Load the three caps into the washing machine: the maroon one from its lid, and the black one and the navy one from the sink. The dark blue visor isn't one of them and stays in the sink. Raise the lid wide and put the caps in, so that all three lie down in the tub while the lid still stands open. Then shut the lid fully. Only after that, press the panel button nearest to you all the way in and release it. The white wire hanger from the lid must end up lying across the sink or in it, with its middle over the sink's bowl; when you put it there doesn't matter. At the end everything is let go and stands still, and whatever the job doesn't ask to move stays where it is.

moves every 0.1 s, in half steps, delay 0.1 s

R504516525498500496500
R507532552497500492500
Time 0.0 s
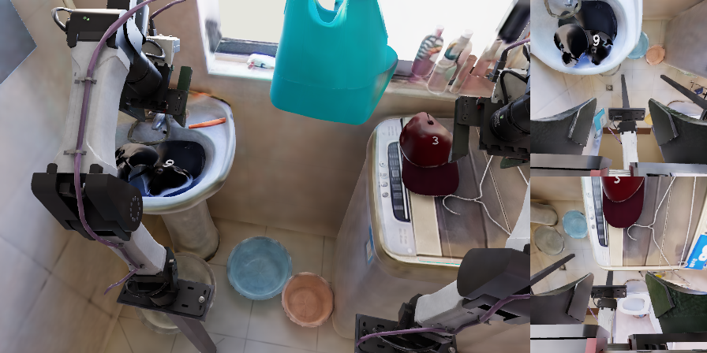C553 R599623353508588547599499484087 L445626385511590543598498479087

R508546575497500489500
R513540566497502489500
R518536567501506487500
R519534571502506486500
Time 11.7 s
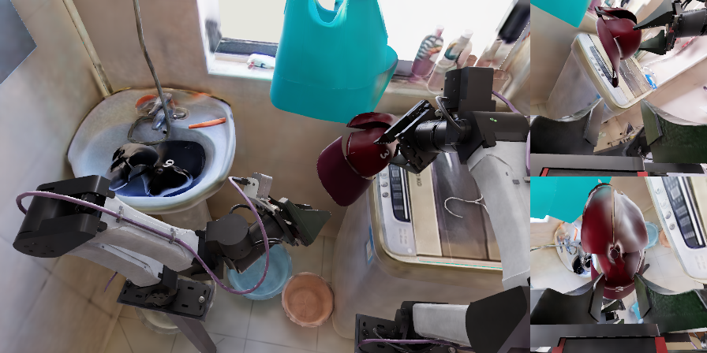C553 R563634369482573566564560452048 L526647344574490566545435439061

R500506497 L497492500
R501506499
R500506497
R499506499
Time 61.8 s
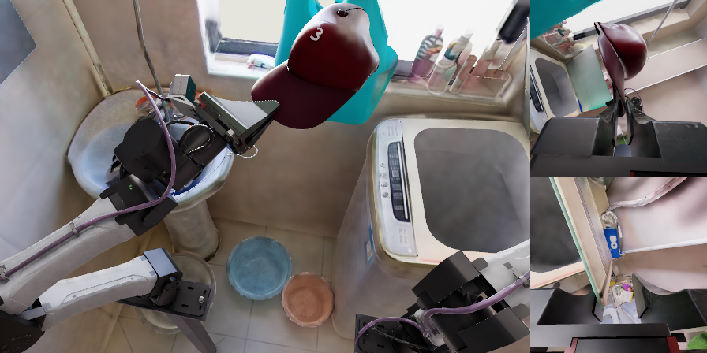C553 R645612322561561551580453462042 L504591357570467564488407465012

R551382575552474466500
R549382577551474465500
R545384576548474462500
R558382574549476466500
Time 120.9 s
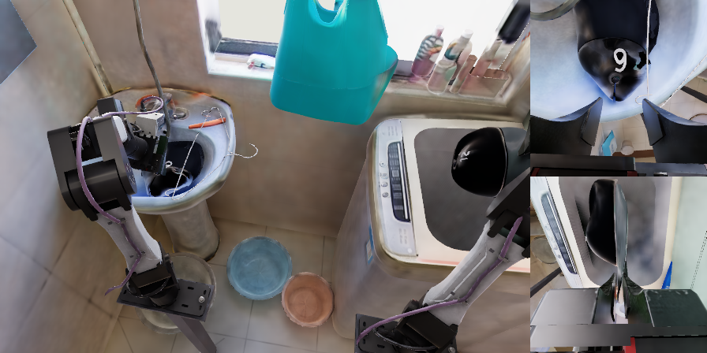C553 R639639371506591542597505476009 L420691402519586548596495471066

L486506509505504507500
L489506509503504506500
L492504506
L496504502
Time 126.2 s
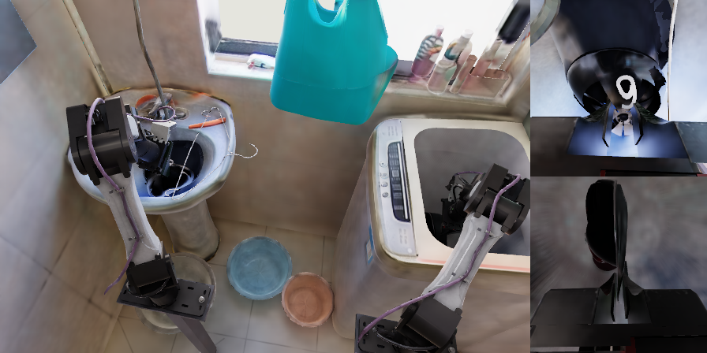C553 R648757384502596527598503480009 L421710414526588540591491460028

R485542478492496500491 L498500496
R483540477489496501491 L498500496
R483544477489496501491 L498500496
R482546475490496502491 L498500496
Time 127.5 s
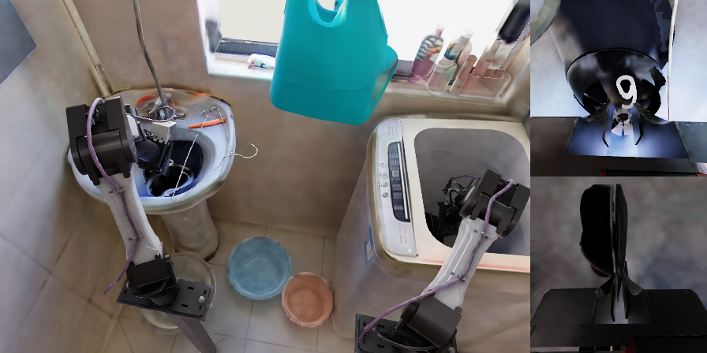C553 R649764385504596528598502480009 L421710414526588540591491461028

R480522468489496503491
R480520468488496505491
R483518468488498505491
R483514471489498506491
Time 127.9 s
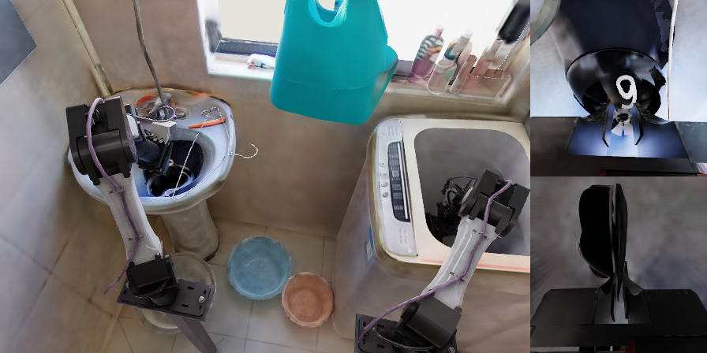C553 R649765385504596528598501482009 L421710414526588540591491461028

R484510472490500505491
R486506477492500506491
R491504483493500505491
R494498492
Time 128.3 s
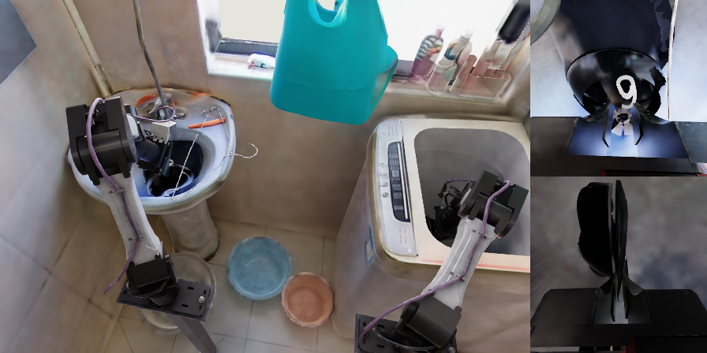C553 R647767382503597525599501483009 L421710414526588540591491461028

R496498496
hold
hold
R500496503
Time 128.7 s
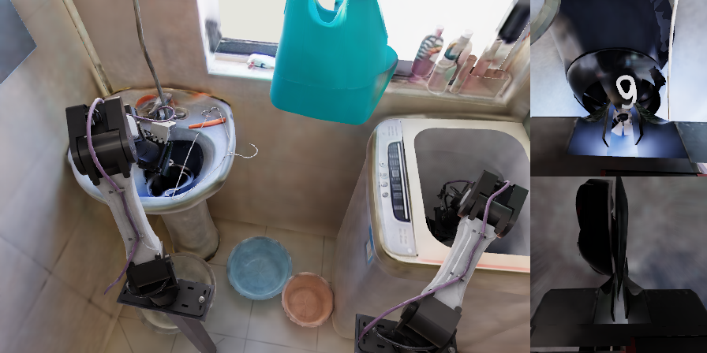C553 R647767381502597523598502483009 L421710414526588540592491461028

R502496504
R503496506
R503496508
R505496507
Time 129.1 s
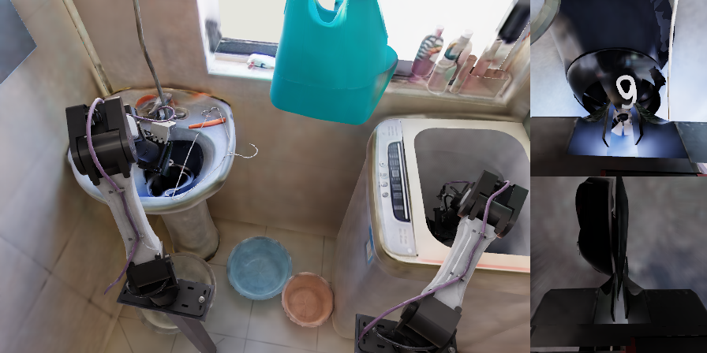C553 R646767380502598522598502483009 L421710414526588540592491461028

R505496507
R506498508504502498540 L490480496486502504490
R506498508504502498540 L476458494473502506490
R508496512506502497536 L465440488461500508490
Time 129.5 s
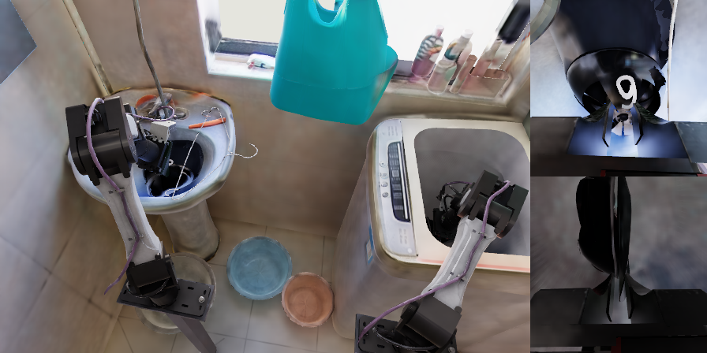C553 R645768378499598519598504483047 L420708412525590535592489462028

R517490523508500494507 L458436489459502509490
R520486529511500494500 L459444479458506511490
R521486527511502494500 L461448465457508509490
R518448527511500494500 L467440459469508507490
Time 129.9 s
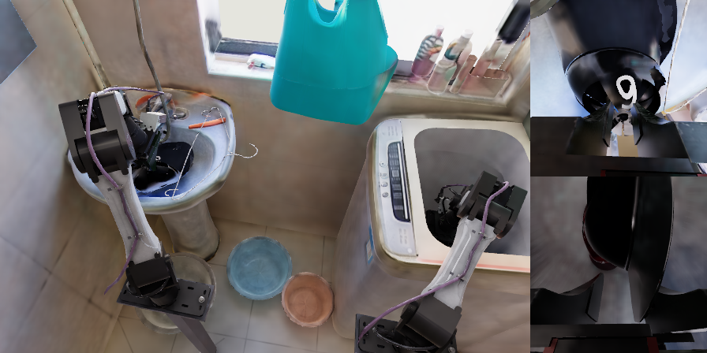C553 R644768378499598518598504483053 L412697408521597514593485467028

R517410526510500492500 L472428456479508505490
R512372522508500494500 L481412470501508501490
R518340527512500492500 L488388492523508502490
R511326518510502492500 L499362513548508500490
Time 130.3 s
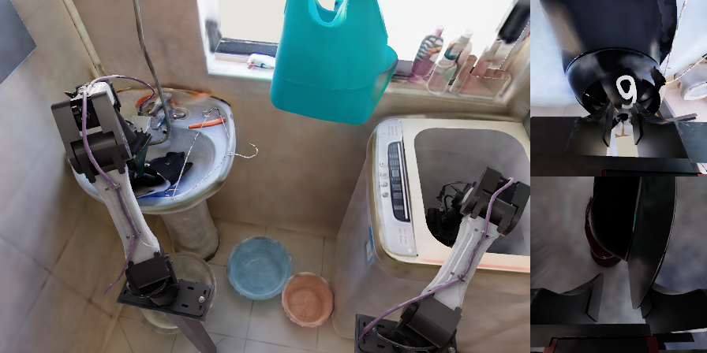C553 R645757378500598520598503483053 L408689396521598499593479470028

R494330497506502497500 L512354519561510498490
R479340478 L535362524566510492490
R469346469 L548372530569512489490
R469362469 L559402540560518487490
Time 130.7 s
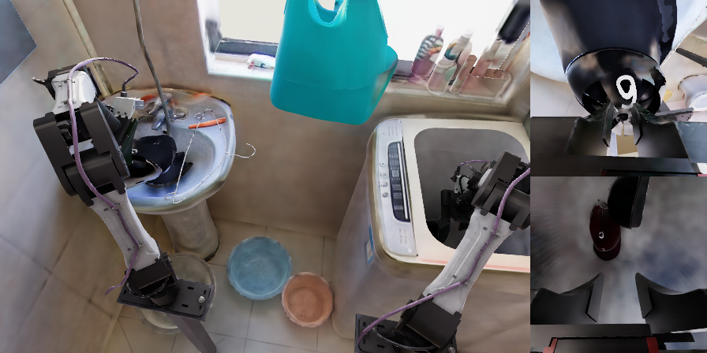C553 R644733378503597523598501483053 L410668391521596521594487467028

R470376473 L559424545553524489490
R472388475 L559440551549528490490
R475420477 L547456553541524494490
R472420477 L551456554542528495490
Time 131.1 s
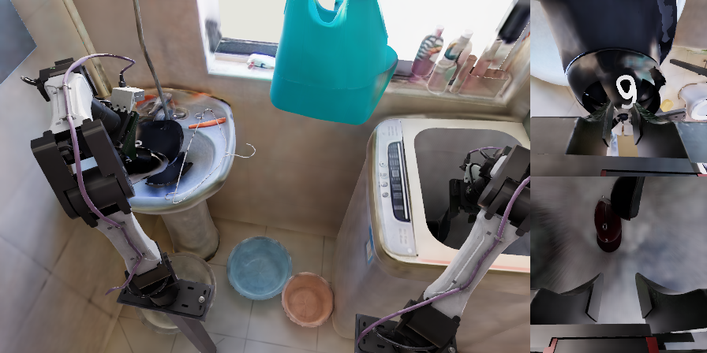C553 R642718375503597524598501483053 L417661389527591531591486461028

R470412476500500503500 L559454556544534496490
R467398473 L571454553545540495490
R475410483 L555454558544534496490
R472410486503498503500 L555454558545534495490
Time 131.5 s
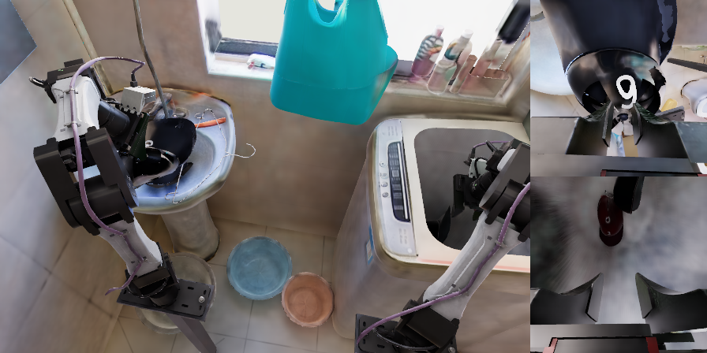C553 R640707372503597524598501482053 L425659388534589532586486450028

R466412480503496506500 L561454555545536495490
R461400475505496507500 L572452552546540493490
R467414483504496504500 L559452556545534495490
R467410483507494504508 L559452556546534493490
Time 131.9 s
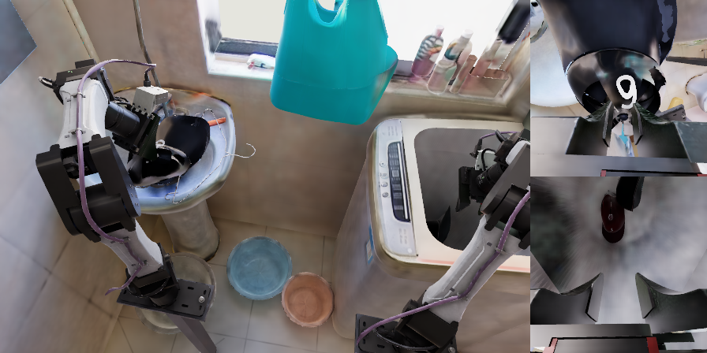C553 R637696370502597525598502483053 L433657387540586532578486440028

R462412479506492505508 L564452555546536493490
R459400477507492507505 L573450553548540492490
R467414483509492505500 L561450558546534493490
R467410483510490504506 L562448556548534492490
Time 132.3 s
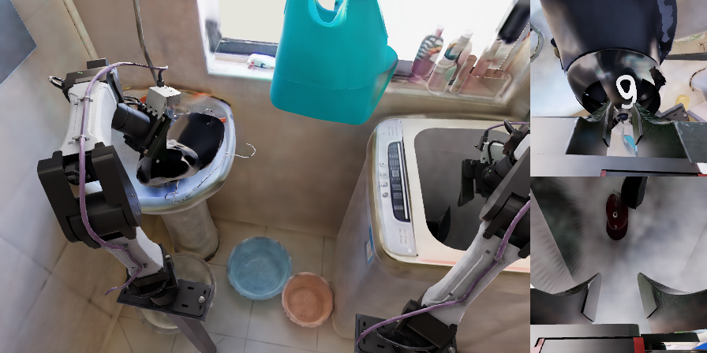C553 R633686367499596527599505484061 L440655386546583531570488430028

R467406483512488505506 L566450555548536492490
R464390481514488505500 L578448551549540490490
R473404489514490502500 L565448553548534489490
R468402487516490503506 L566446555549534488490
